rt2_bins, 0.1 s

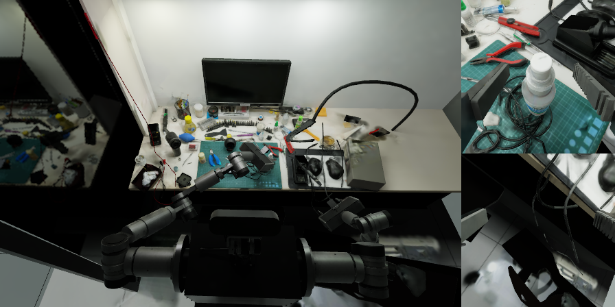R 312 -398 131, 57 0 -82, 49 -80 34, 92. L 574 -150 145, 47 -61 -64, -79 -62 1, 57. Camera -147 21 1200, 57 3 -82, 3 -100 -1

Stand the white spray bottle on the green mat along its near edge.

0 128 128 128 128 128 128 0 128 128 127 128 128 128 100
